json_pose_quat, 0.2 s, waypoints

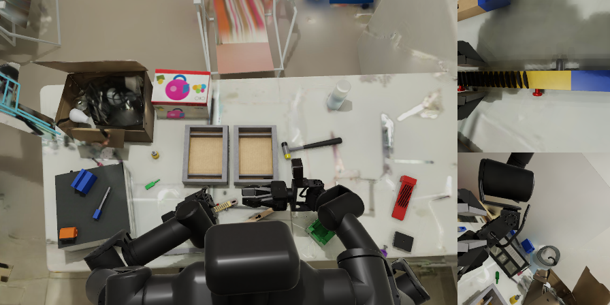R 275 -22 217, 2 100 0, 80 -1 -59, 32. L 271 95 23, 9 -23 -97, 94 35 0, 32. Camera 36 23 1308, 33 0 -94, -3 -100 -1
{"right": {"position": [0.275, -0.022, 0.217], "rotation": [0.628, -0.635, -0.314, -0.323], "gripper": 0.032}, "left": {"position": [0.271, 0.095, 0.023], "rotation": [0.101, 0.565, 0.816, -0.069], "gripper": 0.032}}

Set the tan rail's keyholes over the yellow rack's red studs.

{"right": {"position": [0.274, -0.024, 0.211], "rotation": [0.617, -0.635, -0.337, -0.321]}, "left": {"position": [0.269, 0.097, 0.036]}}
